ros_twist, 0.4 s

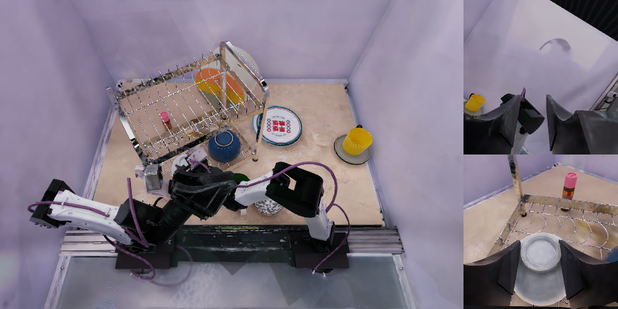R 260 174 141, 71 71 -1, 71 -71 0, 52. L 48 17 460, 53 -64 56, -80 -15 58, 35. Camera -172 8 955, 49 0 -87, 0 -100 0

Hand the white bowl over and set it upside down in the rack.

right_twist: {linear: {x: 0.004, y: 0.003, z: -0.017}, angular: {x: -0.03, y: 0.04, z: 0.00}}
right_gripper: {position: 0.011}
left_twist: {linear: {x: 0.000, y: 0.000, z: 0.000}, angular: {x: 0.00, y: 0.00, z: 0.00}}
left_gripper: {position: 0.036}
